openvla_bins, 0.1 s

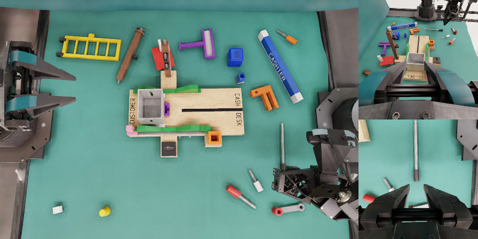R 278 135 584, 3 -1 100, 100 9 -3, 24. L -204 -58 450, 93 0 36, 8 97 -21, 34. Camera 673, 0 -22 -98

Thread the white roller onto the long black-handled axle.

129 127 130 128 129 128 96 128 128 128 128 128 129 141
